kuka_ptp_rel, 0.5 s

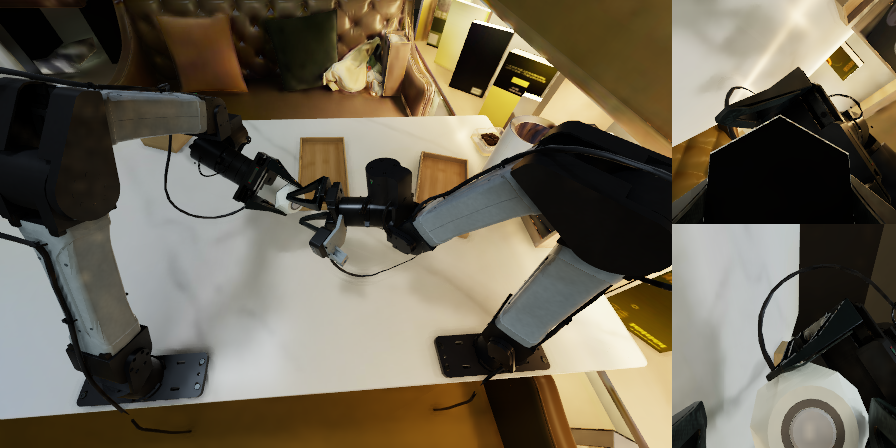R joints 40 99 34 50 -34 -101, 265 36 125, 25 94 -22, 1 22 98, 79. L joints -18 118 88 -74 65 -32, 288 59 137, -37 -83 -41, 56 -55 62, 61. Camera -77 -2 559, 57 -6 -82, -7 -100 2

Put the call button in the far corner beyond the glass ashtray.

R: PTP_REL {A1 -0.09, A2 -0.70, A3 0.48, A4 -0.65, A5 1.35, A6 -0.86}
R: GRIP(80.2)
L: GRIP(46.6)
